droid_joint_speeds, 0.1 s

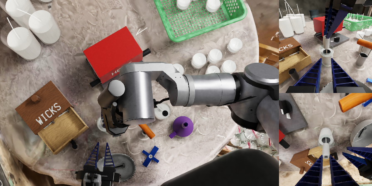R joints -54 -20 52 -96 -50 82 80, 322 77 117, 5 28 -96, -99 16 0, 18. L joints -4 50 -76 -100 -101 53 -41, 263 113 81, 87 -46 -19, -47 -88 1, 24. Camera 184 30 1044, 18 -8 -98, -41 -91 0

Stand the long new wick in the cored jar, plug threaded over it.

[0.03, 0.01, 0.03, 0.07, 0.03, -0.06, -0.04, 1.00, 0.00, 0.00, 0.00, 0.00, 0.00, 0.00, 0.00, 0.76]
